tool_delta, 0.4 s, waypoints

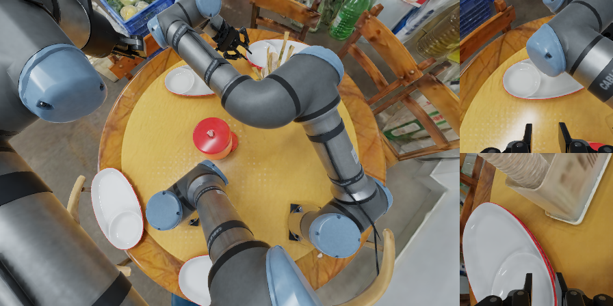R 38 655 599, 70 71 -10, -66 59 -48, 27. L -251 354 341, 7 88 47, 99 -2 -11, 29. Camera 767, -6 97 23, 100 6 0

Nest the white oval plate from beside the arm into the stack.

R640475412452533542501 L500500500500500500498
